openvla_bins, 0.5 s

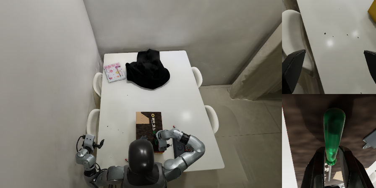R 101 288 1049, -23 33 91, -96 4 -26, 17. L -282 287 1004, 26 -35 90, 95 23 -19, 82. Camera 1164, 1 -54 -84

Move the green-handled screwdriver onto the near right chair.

142 112 121 129 131 131 11 128 128 128 128 128 128 255
